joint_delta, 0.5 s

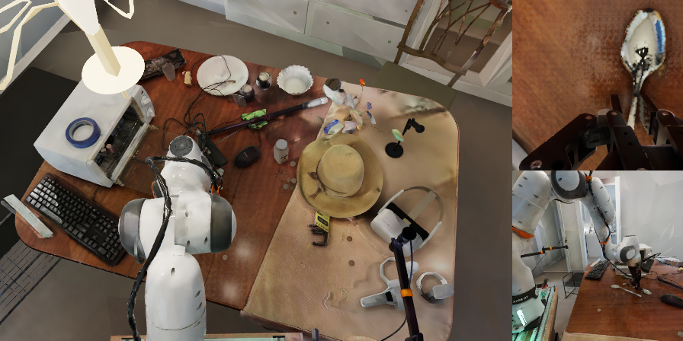R joints -6 37 9 -117 -21 163 -105, 625 44 16, 17 -2 -98, -81 -57 -13, 24. Camera 39 -172 1251, 45 1 -89, -1 -100 -1

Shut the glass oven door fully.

R499495501495501498499499
